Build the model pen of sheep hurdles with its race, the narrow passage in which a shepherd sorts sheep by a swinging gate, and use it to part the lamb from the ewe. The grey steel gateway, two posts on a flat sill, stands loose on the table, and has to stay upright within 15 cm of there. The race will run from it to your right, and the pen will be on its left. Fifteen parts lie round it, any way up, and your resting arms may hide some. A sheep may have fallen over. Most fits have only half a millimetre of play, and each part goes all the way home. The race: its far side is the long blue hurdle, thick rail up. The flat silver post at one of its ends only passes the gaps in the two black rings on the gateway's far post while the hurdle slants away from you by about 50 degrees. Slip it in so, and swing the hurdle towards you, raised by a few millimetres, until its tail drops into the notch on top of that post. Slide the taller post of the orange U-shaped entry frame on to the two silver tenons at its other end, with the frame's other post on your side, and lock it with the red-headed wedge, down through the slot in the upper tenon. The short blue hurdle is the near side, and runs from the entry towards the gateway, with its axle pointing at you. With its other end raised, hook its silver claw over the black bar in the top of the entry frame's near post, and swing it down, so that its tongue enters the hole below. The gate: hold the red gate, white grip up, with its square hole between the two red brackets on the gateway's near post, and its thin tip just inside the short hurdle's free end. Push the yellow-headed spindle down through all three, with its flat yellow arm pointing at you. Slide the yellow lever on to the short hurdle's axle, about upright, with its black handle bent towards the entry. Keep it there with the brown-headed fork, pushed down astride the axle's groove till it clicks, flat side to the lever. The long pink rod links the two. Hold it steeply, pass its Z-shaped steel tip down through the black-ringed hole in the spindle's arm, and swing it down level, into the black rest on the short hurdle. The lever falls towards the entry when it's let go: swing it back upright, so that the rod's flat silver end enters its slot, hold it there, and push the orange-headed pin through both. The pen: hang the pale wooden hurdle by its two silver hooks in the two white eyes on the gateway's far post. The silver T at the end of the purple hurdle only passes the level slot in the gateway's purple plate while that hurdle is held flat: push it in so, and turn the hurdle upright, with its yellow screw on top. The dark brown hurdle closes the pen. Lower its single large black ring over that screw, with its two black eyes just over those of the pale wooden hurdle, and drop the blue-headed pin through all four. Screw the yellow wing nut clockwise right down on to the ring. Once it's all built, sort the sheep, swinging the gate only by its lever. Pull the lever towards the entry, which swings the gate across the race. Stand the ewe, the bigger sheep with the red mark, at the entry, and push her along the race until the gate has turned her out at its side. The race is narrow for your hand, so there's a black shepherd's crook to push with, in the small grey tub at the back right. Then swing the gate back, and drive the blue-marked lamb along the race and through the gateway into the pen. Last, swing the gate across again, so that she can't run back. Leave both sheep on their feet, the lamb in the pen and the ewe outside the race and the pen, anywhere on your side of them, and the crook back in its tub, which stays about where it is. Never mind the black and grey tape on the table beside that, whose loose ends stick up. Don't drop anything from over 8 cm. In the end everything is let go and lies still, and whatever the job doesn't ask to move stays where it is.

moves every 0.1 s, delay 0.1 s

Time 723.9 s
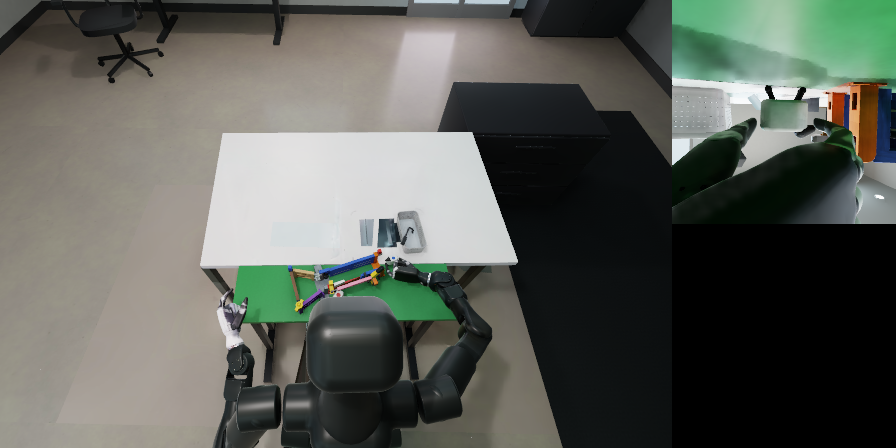C556 R557801409467535588407503464054e606761327 L415769361546459579414503551054e420795253

R506497495
R504499500
hold
hold
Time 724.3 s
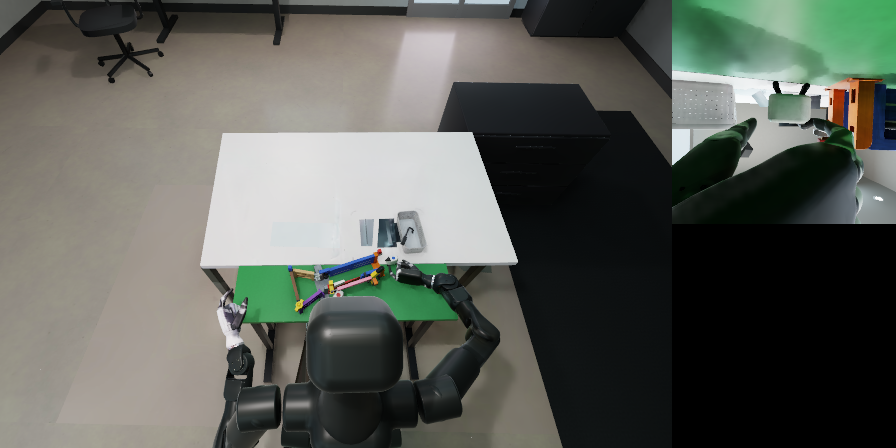C556 R560800406468536588407504464054e610759324 L415769361546459579414503551054e420795253

hold
R502496503497504503477
R503493507494506504477
R503491508492508504489
R505489509491509504500
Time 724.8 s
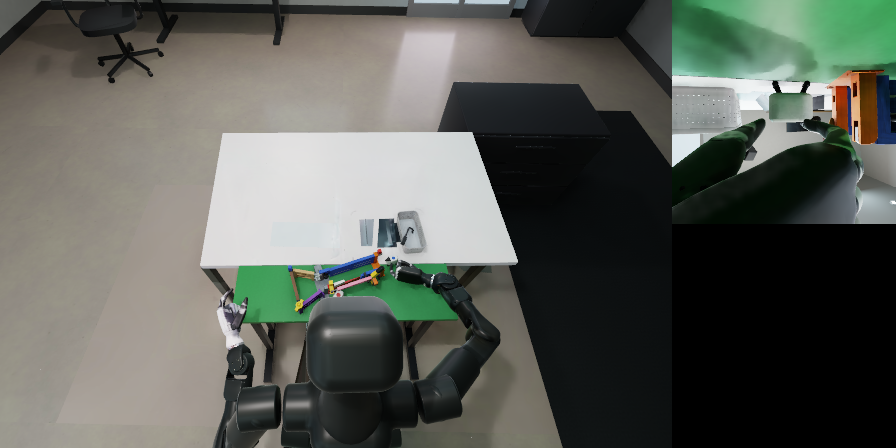C556 R560799407472541587404497471036e611759324 L415769361546459579414503551054e420795253

R505485512488511505500
R507483515485514506500
R507479517484515507500
R507477518483516507500
